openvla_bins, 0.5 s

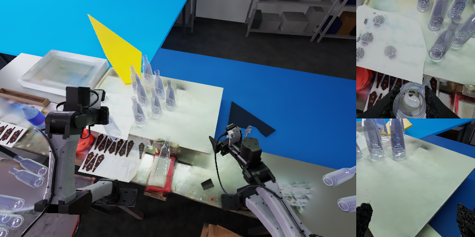R 188 71 837, -46 -53 71, 88 -39 27, 94. L -303 -20 750, 3 -11 99, 100 3 -3, 30. Camera 960, -1 -57 -82

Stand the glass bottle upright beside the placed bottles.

82 139 119 130 103 94 255 185 133 124 129 161 176 0
